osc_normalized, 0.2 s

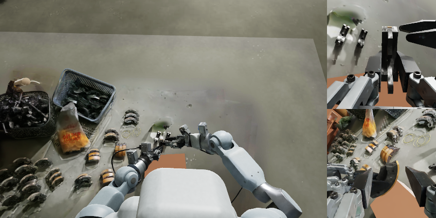R 429 45 221, 14 87 -48, 68 -43 -59, 46. L 405 67 196, 66 -45 -60, -14 -86 49, 19. Camera -1 30 1442, 45 2 -89, 3 -100 -1

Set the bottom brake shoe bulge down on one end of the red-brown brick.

[-0.056, -0.131, -0.004, -0.043, -0.096, 0.109, 0.10, -0.012, 0.000, -0.003, 0.021, -0.015, -0.076, 1.00]
